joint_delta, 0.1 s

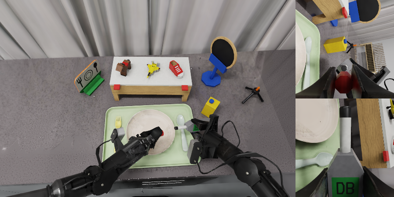R joints 20 49 -28 39 15 -111, 258 -166 119, 75 43 -50, 59 -10 80, 38. L joints -65 72 -38 -49 -23 -31, 218 -32 161, 65 -72 -25, -5 -36 93, 18. Camera 4 -2 722, 53 0 -85, -2 -100 -1

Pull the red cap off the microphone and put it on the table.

R499500500501500499462 L495496507498510514482
